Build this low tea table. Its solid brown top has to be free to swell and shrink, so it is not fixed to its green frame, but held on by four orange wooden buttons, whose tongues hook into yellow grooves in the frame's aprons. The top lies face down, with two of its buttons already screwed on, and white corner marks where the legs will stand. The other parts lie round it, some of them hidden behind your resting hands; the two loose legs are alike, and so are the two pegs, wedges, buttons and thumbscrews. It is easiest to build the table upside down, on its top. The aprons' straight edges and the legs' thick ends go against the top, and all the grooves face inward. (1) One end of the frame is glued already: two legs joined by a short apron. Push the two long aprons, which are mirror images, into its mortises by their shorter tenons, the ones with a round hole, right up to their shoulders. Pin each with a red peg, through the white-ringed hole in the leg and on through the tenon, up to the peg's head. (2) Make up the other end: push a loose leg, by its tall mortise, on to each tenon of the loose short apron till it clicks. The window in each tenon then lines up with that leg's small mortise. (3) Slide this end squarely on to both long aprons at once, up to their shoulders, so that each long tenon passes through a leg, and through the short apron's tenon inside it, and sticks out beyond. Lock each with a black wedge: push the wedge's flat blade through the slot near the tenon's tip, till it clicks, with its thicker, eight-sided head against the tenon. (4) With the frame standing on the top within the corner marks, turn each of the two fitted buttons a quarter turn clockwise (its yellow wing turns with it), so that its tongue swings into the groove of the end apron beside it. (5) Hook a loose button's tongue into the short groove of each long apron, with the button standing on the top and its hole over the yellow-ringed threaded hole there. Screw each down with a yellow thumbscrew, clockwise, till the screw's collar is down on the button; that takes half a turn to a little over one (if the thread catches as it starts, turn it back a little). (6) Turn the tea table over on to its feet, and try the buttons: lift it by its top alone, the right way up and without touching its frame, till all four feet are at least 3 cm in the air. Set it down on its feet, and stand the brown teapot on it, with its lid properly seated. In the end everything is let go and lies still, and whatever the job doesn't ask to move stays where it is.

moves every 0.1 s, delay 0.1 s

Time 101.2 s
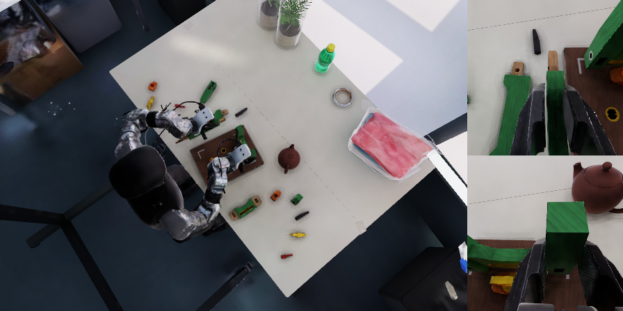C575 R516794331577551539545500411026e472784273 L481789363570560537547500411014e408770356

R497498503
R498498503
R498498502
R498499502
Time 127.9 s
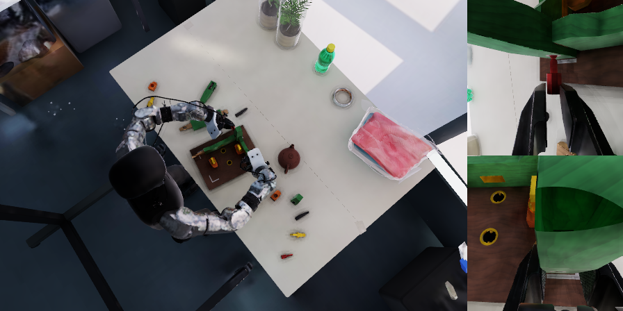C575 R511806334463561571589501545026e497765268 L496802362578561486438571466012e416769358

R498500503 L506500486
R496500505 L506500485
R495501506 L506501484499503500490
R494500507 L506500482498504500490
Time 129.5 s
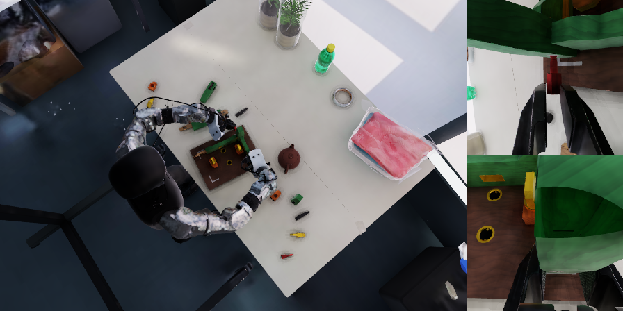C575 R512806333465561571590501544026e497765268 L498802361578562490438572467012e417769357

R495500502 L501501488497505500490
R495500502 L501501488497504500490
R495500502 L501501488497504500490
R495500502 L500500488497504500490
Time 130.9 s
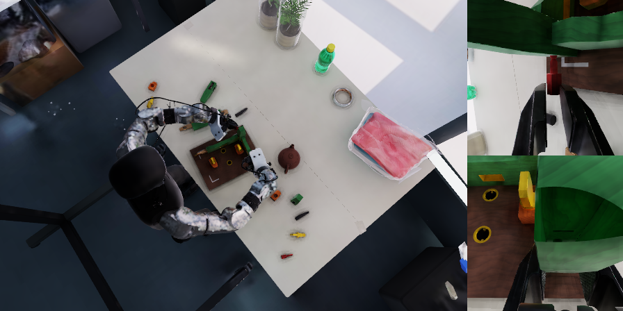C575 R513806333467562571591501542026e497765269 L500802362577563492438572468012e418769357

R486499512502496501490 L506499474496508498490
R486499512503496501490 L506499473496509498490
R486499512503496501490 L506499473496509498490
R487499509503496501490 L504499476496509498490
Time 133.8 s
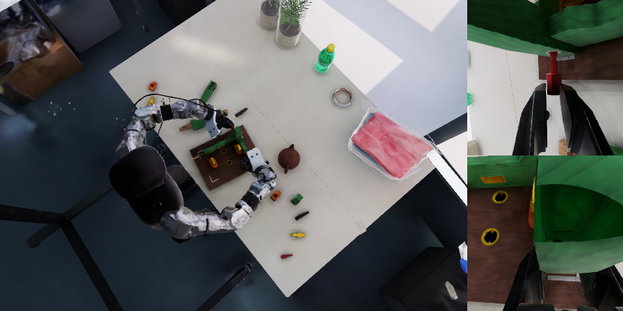C575 R510806334462560570588501547026e497765269 L492803363573566483432566467012e414767358

R502500499 L441490485484491520490
R502500498 L442487477484491519490
R501500498 L442487476485491519490
L445489477486491519490
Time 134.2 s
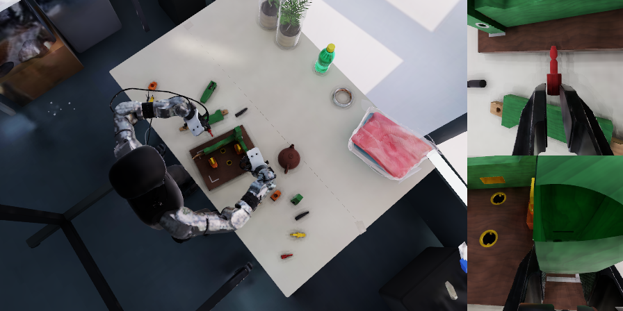C575 R510806334463560571589501546026e497765269 L469803358554581476421537451012e399760359

L447490479486491518490
L455499483487491517490
L462506487488492517490e486489494
L480515494492494511490e495506496
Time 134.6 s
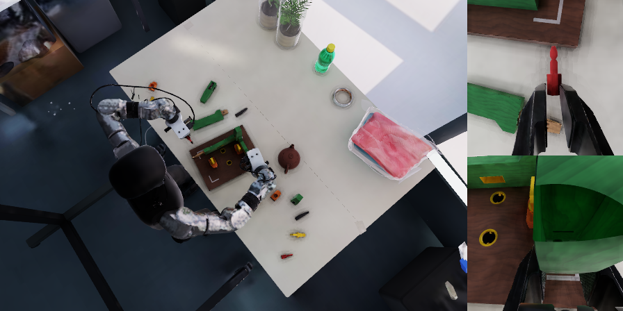C575 R510806334463560571589501546026e497765269 L449802350536587466421509439012e390751357

L490522501496496506490
L496518506500497503490
L496510507502498502490
L497503506
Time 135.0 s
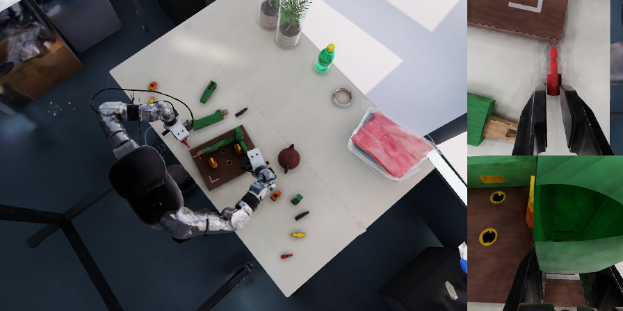C575 R510806334463560571589501546026e497765269 L446808348531587461423499437012e389754356

L498502505
L498502505
L498501505
L498501504
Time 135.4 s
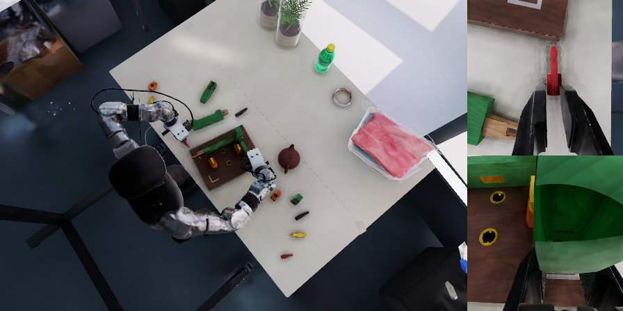C575 R510806334463560571589501546026e497765269 L446808349531587462423499436012e389754356

L499501503
L500500503
hold
hold
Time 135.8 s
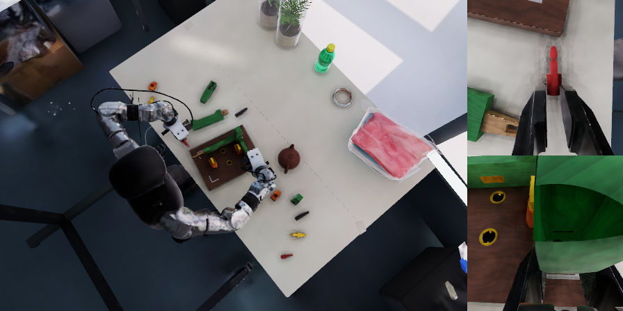C575 R510806334463560571589501546026e497765269 L445808349531587463423499436012e389754356

L500503500
L500506500
L500506499
L500506498
L500505498
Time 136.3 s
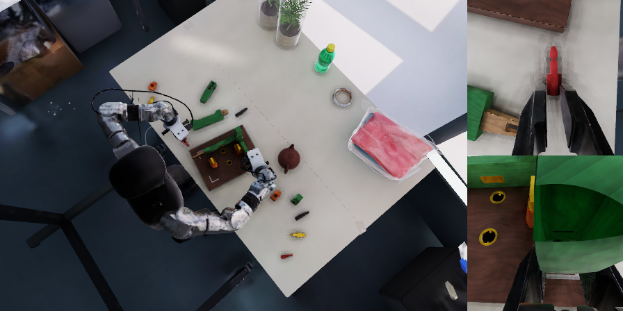C575 R510806334463560571589501546026e497765269 L445810350531588464424500435012e389755356

L501504498
L501502498
L501501497
L500501497
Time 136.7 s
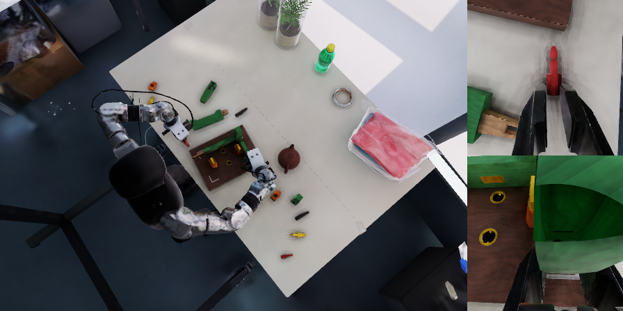C575 R510806334463560571589501546026e497765269 L446811350531588463424500435012e389755356

L500501497
L500501497
L500501498
L500501498
L500501498
L499501498
L499501499
L499501499499500501532
L499501499499500501532
L500501500499500501524
L500500501500500500506
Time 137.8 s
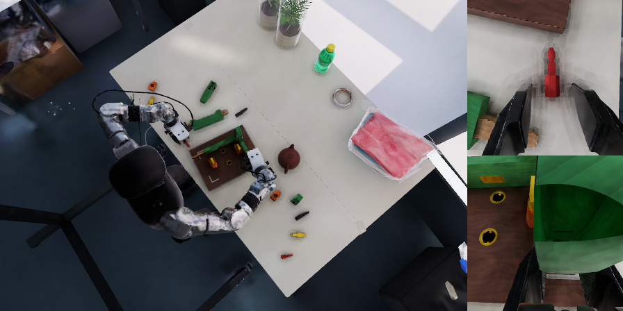C575 R510806334463560571589501546026e497765269 L445811349531587462423499436040e389756356

hold
hold
hold
L496487505
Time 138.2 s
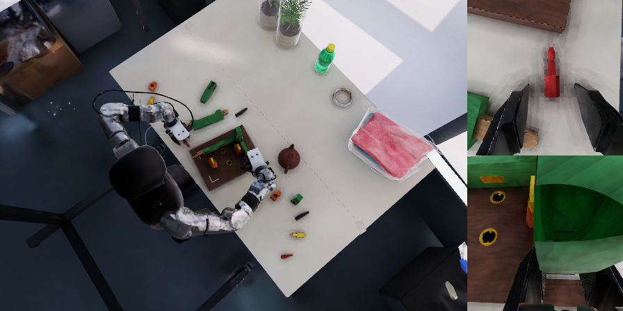C575 R510806334463560571589501546026e497765269 L445811349530587462423499436043e389755356

L493476510500499499500
L500471508497492489500
L511472505495485479500
L524473503495478473500
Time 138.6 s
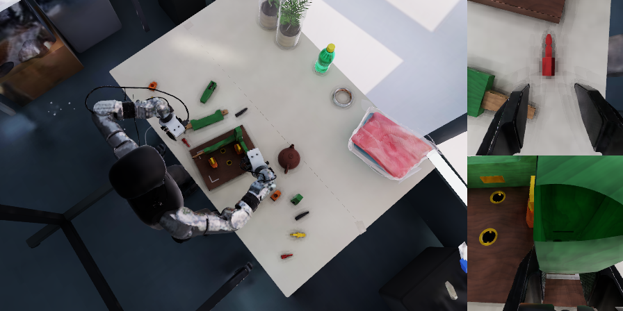C575 R510806334463560571589501546026e497765269 L442806352535586463428500431043e385750355

L535471505496475471500
L539473503495473472500
L537478500494471476500
L535483496492469481500
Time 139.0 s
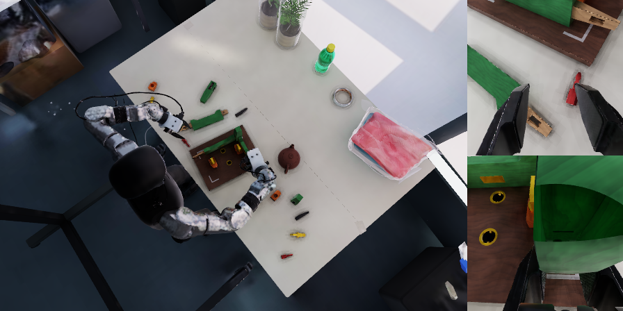C575 R510806334463560571589501546026e497765269 L452798353570567476455515412043e380752350

L534487493490468484500
L533492488488467489500
L532496483487467493500
L531501476486468499500
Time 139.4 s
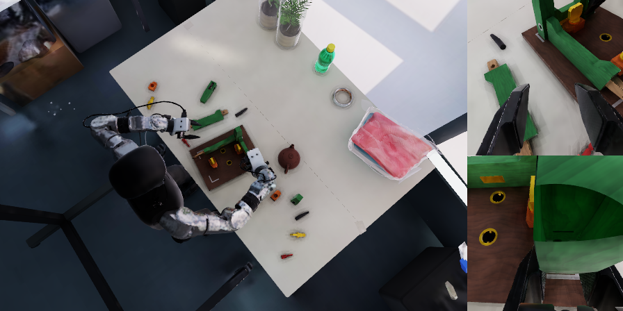C575 R510806334463560571589501546026e497765269 L466791353588548504499512401043e383764346

L529506471486469505500
L528515468488475512500
L526522467491479516500
L522529481495488515500
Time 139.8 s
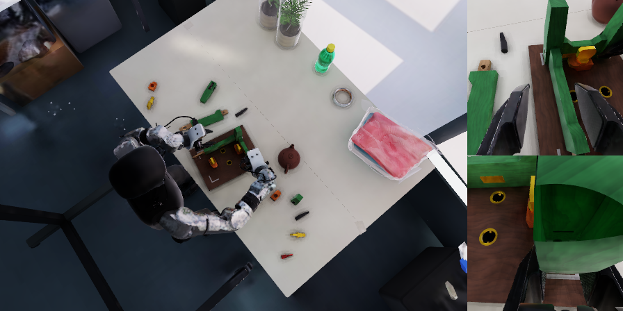C575 R510806334463560571589501546026e497765269 L480790346581551531537497407043e404783342

L522529493499495511500
L513520501501499506500
L508508497
L503501494
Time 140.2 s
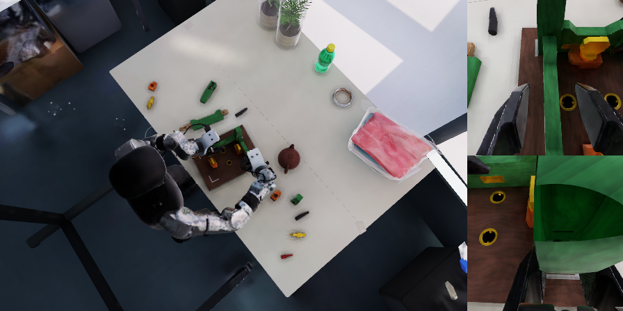C575 R510806334463560571589501546026e497765269 L486798345570561537546500411043e416786338

L503499493
L503499493
L503499493
L502499495
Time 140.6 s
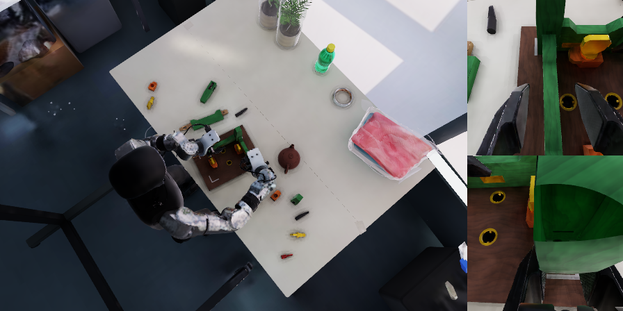C575 R510806334463560571589501546026e497765269 L486799344570561536546500411043e416786338

L501499497
L501499498
hold
hold
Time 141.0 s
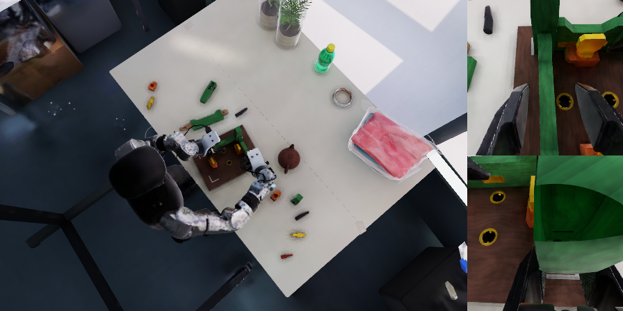C575 R510806334463560571589501546026e497765269 L486799344571561535545500411043e417786338

hold
L502498503501499500500
L503498507501498500500
L506504509
L507509510
L507508507
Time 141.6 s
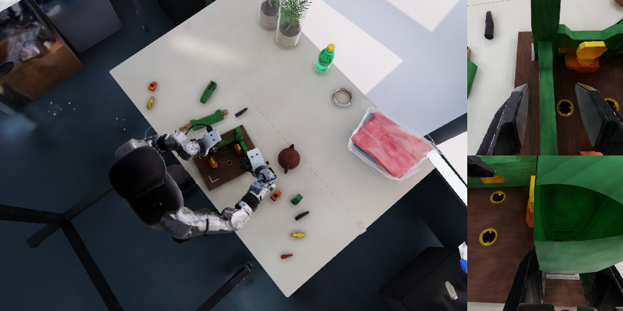C575 R510806334463560571589501546026e497765269 L488799345571560536546500411043e418786338

L506508505
L505507505
L506507505
L505507505
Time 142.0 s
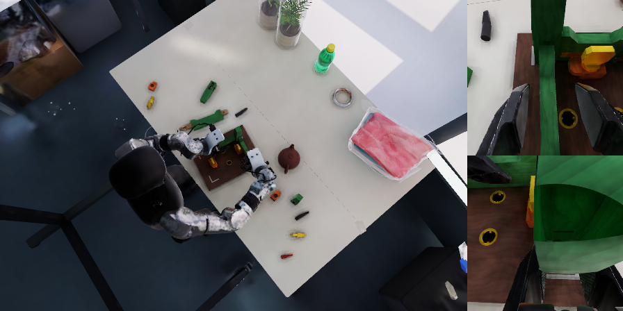C575 R510806334463560571589501546026e497765269 L491801346571560536546499411043e419785339

L503505504
L503505504
L504505504
L503504504
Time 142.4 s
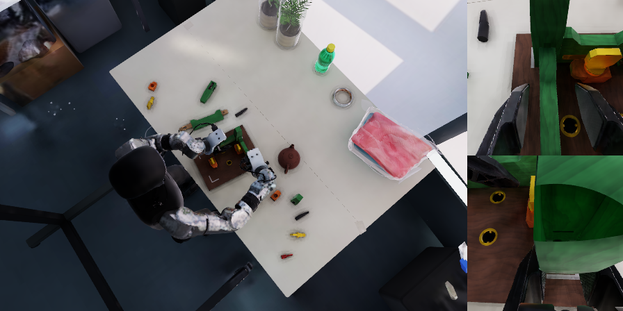C575 R510806334463560571589501546026e497765269 L492802347571560536546499411043e419785339

L501503503
L500501502
L500501502
L500501502
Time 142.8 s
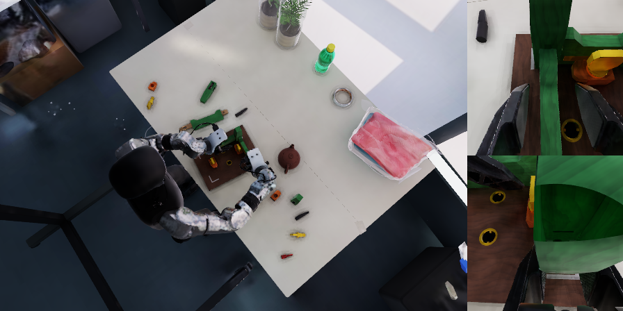C575 R510806334463560571589501546026e497765269 L493803347571560536546500411043e420785339

L500501502
hold
L500500501500499500460
L500500501500499500460
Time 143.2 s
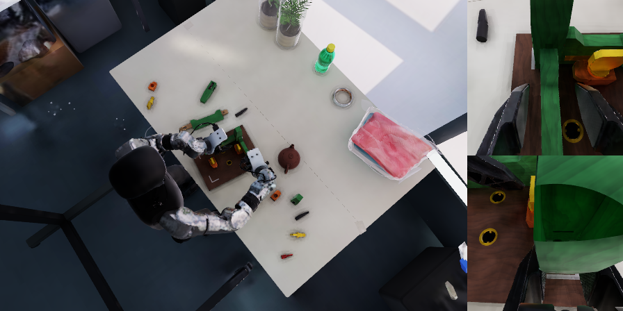C575 R510806334463560571589501546026e497765269 L493803348571561537546500411036e420785339

L500500501500499500472
L501500498499501500487
L501500498499501500487
L501500498500501500487
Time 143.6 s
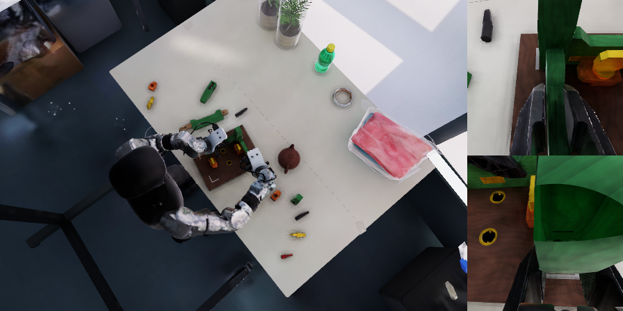C575 R510806334463560571589501546026e497765268 L492803349570561538547501412014e420785339

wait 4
L502500499
R498500500 L503499500
R497500499 L505500502
R495500499 L506500502
R494500500 L504499502
R493500501 L502499503
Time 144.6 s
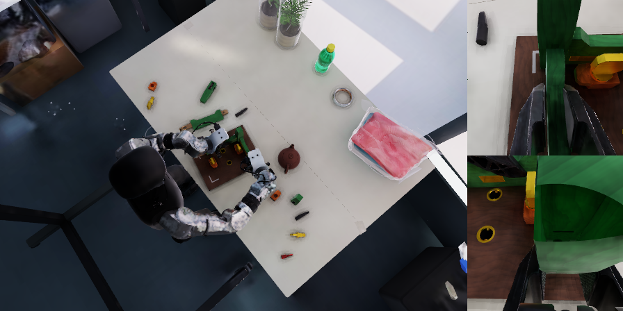C575 R512806333466561571590500543026e497765267 L494803348570561537545501411014e421784340

R494500503 L499499502
R496500504 L497499501
R496500504 L497499501
R496500503 L498499501
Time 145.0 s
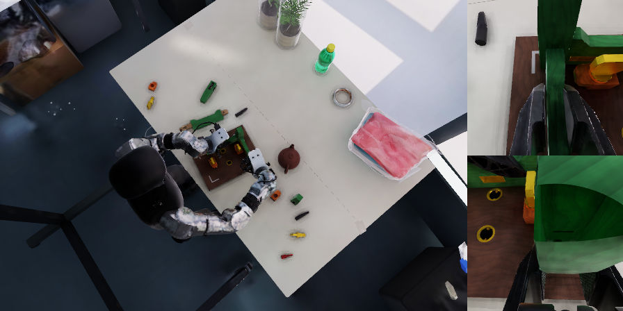C575 R512806333465561571590501544026e497765268 L494803348570561537546501411014e421784340

R496500502
R496500503
R496500503
R496500503
R496500502
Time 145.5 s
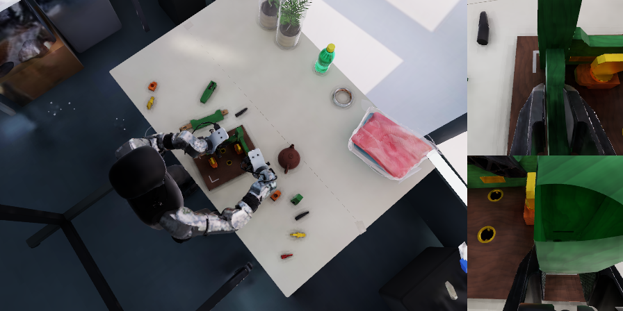C575 R511806333464561571590501545026e497765268 L494803349570561537546501411014e421784340

R497500502
R497500502
R496500501 L501500500499501499490
R495500500 L502500500
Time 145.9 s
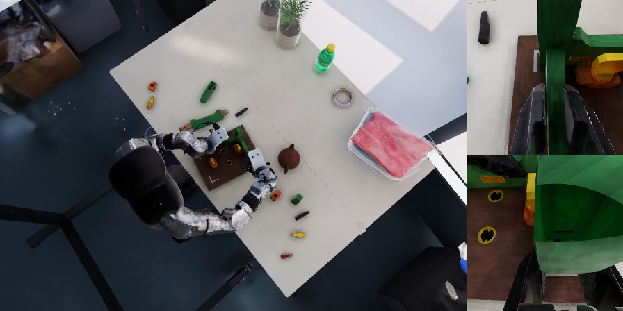C575 R511806333464561571589501545026e497765268 L493803349570561538547501411014e421784339

R494500500 L504500501
R493500500 L505500502
R493500500 L506500503
R491500500 L506499504
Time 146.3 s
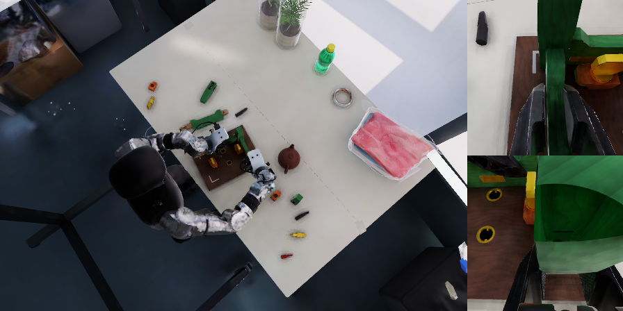C575 R512806333466561571590500543026e497765267 L494803349571561536545500411014e421784340

R490500500 L505499503
R489500500500497502490 L503499503
R492500502500496502490 L500499502
R494500504500496502490 L497499501
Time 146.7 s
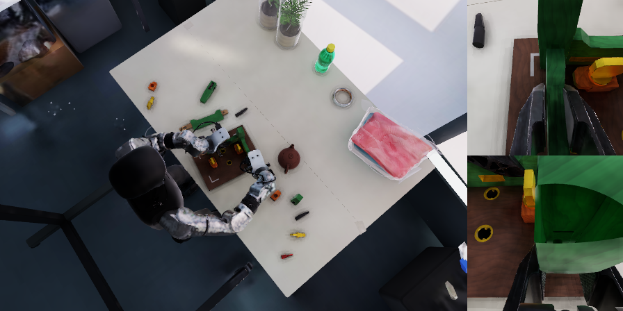C575 R512806333468562572591499542026e497765266 L495804348571561535544500410014e421784340

R495500503500496502490 L497499501
R496500502
R497500501
R497500501
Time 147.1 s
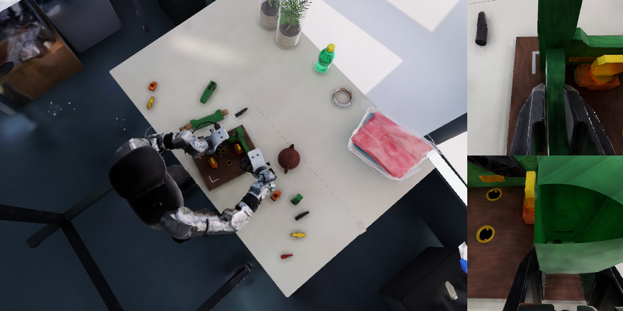C575 R512806333465562571590500544026e497765268 L494803349571561536546500411014e421784340

R496500502
R496500502
R496500502
R497500501
R497500501
R495500501 L501500500
R493500500 L502500500500501499490
R492500500 L504500501
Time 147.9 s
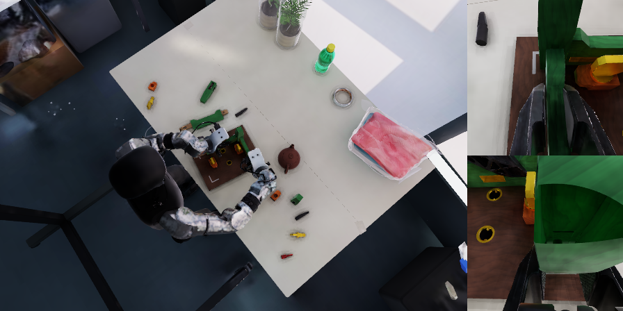C575 R511806333465561571590500544026e497765268 L494803349571561536546500411014e421784340

R491500500 L506500502
R489500499 L507500503
R487500499500497502490 L507500504
R486500499500496503490 L505500504
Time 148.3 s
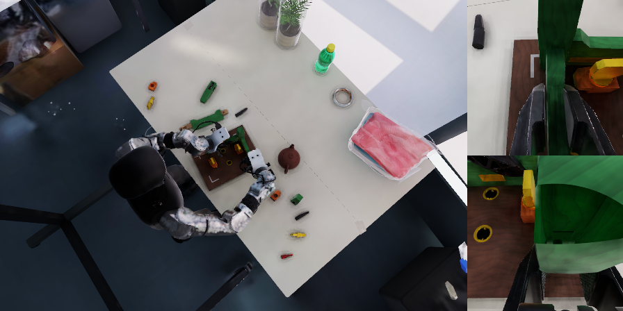C575 R512806333469562572591498541026e497765266 L495803349572560535544500410014e421784340

R486500500500495503490 L503500504
R488500502501495503490 L499500503
R491500503501494503490 L496500501
R493500504500494504490 L494500500
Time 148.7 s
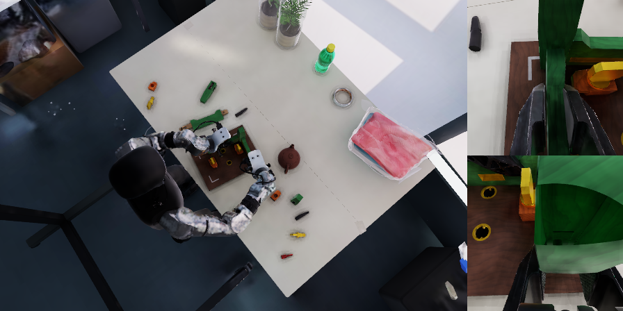C575 R513806332470562572591498540026e497765266 L496803349572560534543499410014e422784341

R493500503500495503490 L496500500
R495500501500497502490
R494500502
R495500502
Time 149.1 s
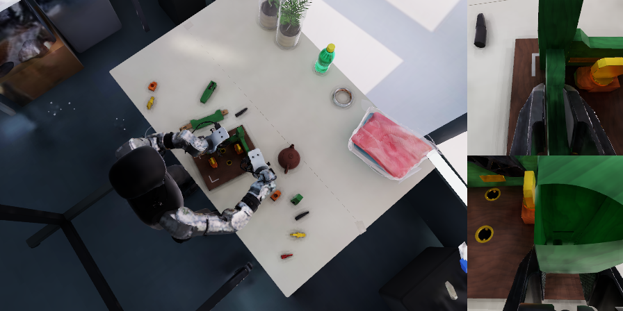C575 R512806333466562571590500543026e497765268 L495803349571560536545500411014e421784340

R495500501
R495500501
R495500501
R495500501
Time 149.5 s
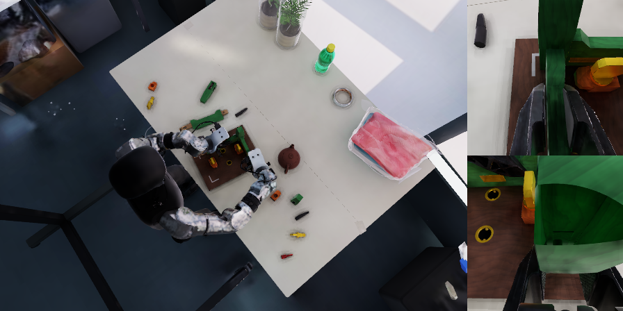C575 R512806333466562571590500543026e497765268 L495803349571560536545500411014e421784340

R495500501 L500500499500500500518
R495500501 L500500499500500500518
R495500502 L499501499500500500514
R500500500 L498502501
L498494501
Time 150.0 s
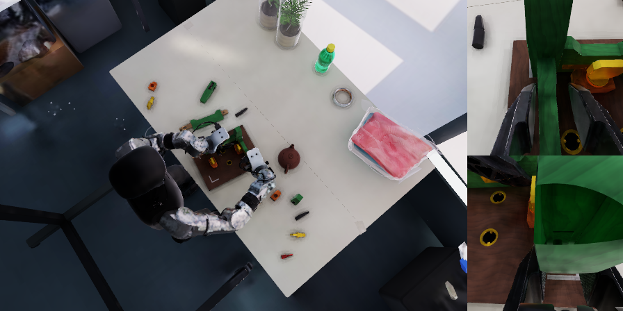C575 R510806334463561570589501546026e497765268 L495803348572559535545499411031e421784340

L499486501
L499480501
L499479499
L499487499
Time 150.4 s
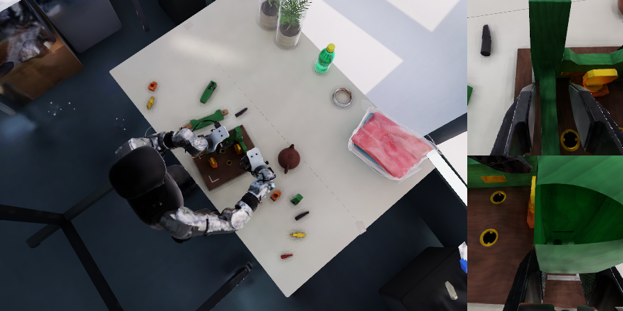C575 R510806334463561570589501546026e497765268 L495798349572559536545500411031e423784340

L499495499
hold
hold
hold
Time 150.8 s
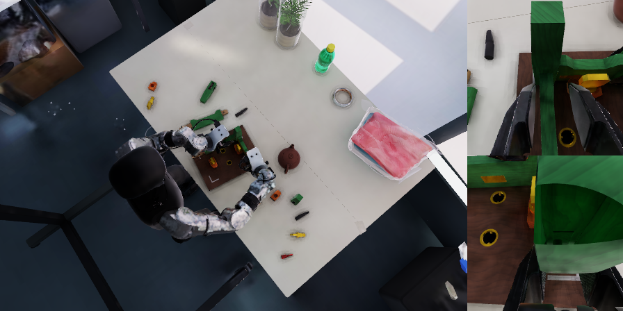C575 R510806334463561570589501546026e497765268 L495796348572559536545500411031e424783341

L494500501500507503512
L489500501501514505512
L477501502501522507507
L467501502501527509500
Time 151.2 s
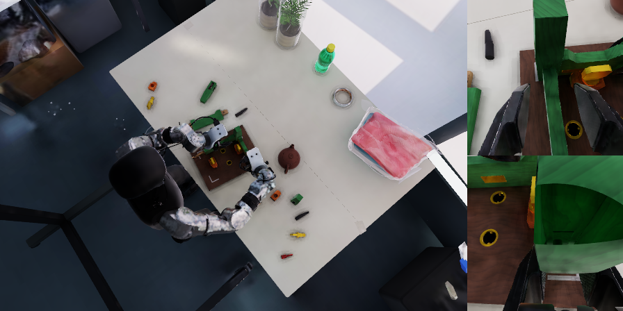C575 R510806334463561570589501546026e497765268 L492796349573562529535502406042e421781344

L456500503501530510500
L450499502501533510500
L446498503501533510500
L446495507502533509500
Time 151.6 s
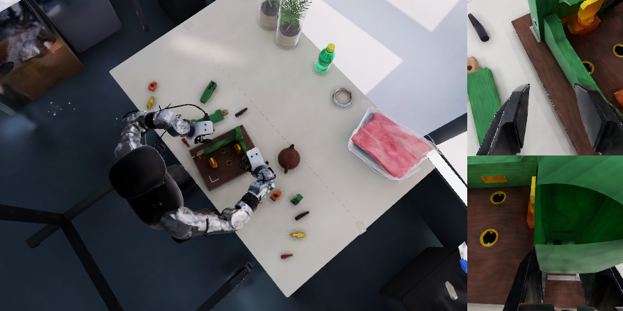C575 R510806334463561570589501545026e497765268 L475797351569572503498506400043e405769355

L449493506502533508500
L451492508503534507500
L455493508503534506500
L459493512504534505500
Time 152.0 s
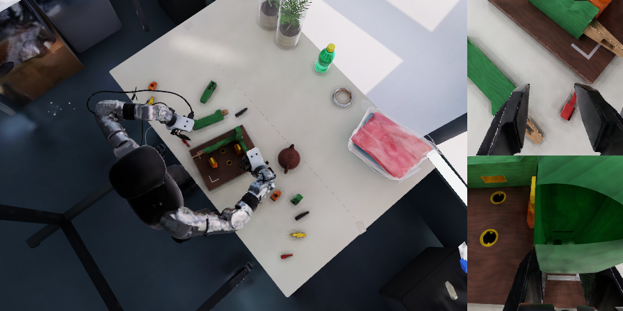C575 R510806334463561570589501545026e497765268 L453798352554581477460501408043e388750356

L469497511505531504500
L476502510506528504500
L489513504505519504500
L495523499504512505500
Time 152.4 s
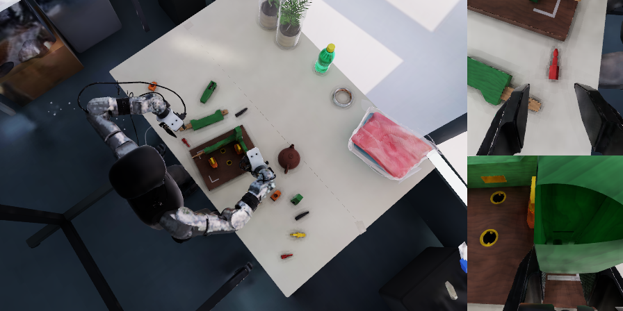C575 R510806334463561570589501545026e497765268 L444798353540584462430502429043e385743355

L497520498502505504500
L492514501501501505500
L493506505501499504500
L496502506501498502500
